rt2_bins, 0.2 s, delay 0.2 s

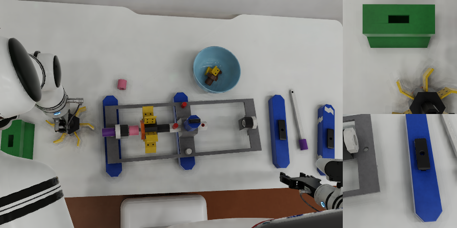R 155 -301 77, 34 -2 -94, -6 -100 0, 56. L 326 330 113, 0 2 -100, 100 0 0, 36. Camera 153 197 892, 23 -17 -96, -5 -98 17

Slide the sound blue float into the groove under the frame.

0 136 128 122 128 128 128 0 128 128 128 128 128 128 96
